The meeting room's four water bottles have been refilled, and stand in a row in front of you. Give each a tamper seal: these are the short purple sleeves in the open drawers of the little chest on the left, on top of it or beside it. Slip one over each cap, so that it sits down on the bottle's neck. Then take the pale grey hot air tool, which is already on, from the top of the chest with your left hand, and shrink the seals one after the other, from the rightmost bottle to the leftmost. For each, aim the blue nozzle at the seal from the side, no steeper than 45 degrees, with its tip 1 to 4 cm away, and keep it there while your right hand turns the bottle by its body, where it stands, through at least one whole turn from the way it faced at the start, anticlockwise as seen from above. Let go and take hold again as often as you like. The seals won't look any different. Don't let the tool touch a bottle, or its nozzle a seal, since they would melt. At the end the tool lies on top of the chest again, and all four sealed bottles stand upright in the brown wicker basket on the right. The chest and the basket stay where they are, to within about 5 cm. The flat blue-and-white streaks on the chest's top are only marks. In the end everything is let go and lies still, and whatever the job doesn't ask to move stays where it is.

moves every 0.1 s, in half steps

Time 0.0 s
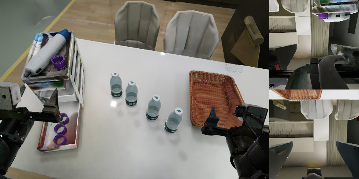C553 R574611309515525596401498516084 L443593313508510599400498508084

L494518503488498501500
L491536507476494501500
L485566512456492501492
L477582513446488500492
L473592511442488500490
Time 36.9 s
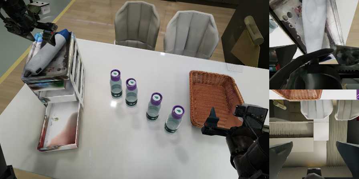C553 R574611309515525596401498516084 L423602370507597523404500527082

L504494502
L502496502
L502496500
L502498500
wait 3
L505518513504500498500
L507538525510500499500
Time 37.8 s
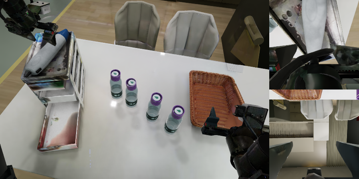C553 R574611309515525596401498516084 L423604371507597525404500527082

L505554524508500499500
L504558516
L503544510
L502532504500500500500
L500518496496500500460
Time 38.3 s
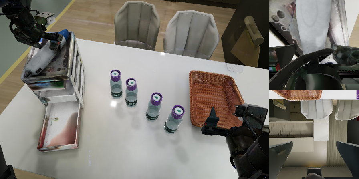C553 R574611309515525596401498516084 L423613373507596528404499527076

L497514486492500499460
L497512486492500501460
L499510492494500501460
L499502492494500501460
L499494492494500501460
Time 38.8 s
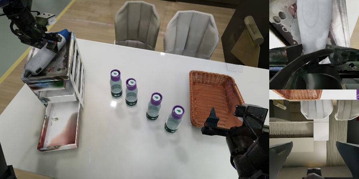C553 R574611309515525596401498516084 L424613372507596526404500527054

L499494492
L500498496
hold
hold
hold
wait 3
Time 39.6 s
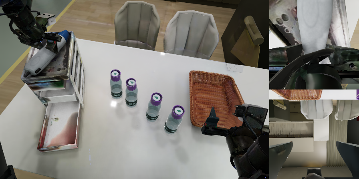C553 R574611309515525596401498516084 L424613371507597523404501527054

hold
hold
L500482498
L499464492498500498490
L515434488498506500490
L529416485500514500490
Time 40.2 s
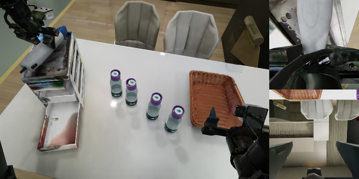C553 R574611309515525596401498516084 L424606370507597522404500527054

L562450459498530502490
L594486436496544502490
L612508423494552503490
L607512426496552502490
L601508425500552502490
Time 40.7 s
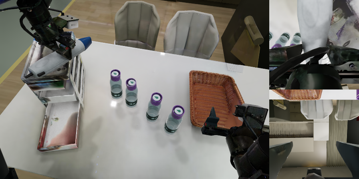C553 R574611309515525596401498516084 L446605353510599513419501559054

L596508423500554502490
L596508421500554504490
L596512419500554504490
L598514419500552502490
L598518421500550502490
